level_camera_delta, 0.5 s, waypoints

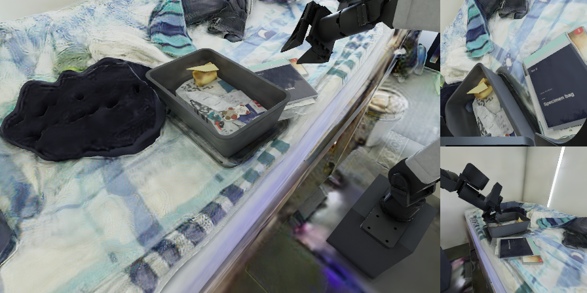R 188 385 635, -48 62 62, 81 59 4, 57. Camera 612, 0 76 65, 100 0 0

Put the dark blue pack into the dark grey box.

R510570551474535532493
